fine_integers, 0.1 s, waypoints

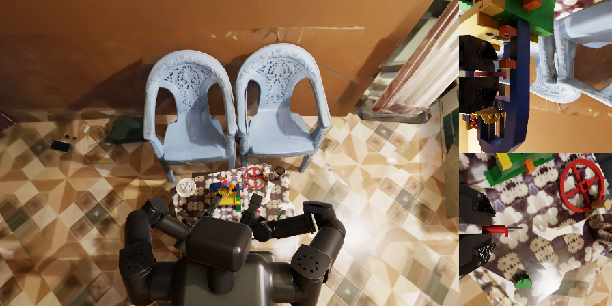R 288 -146 99, 30 -26 -92, -44 -89 11, 11. L 380 42 145, 86 -51 -2, 1 -1 100, 7. Camera 35 -27 1405, 43 2 -90, 2 -100 -1
28817,-14553,9922,28311,-6291,5289,1130,38011,4163,14484,14356,8111,8047,694

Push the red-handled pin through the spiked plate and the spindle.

29914,-9726,12918,28991,-783,5685,0,38002,4135,14522,14458,8059,8003,0
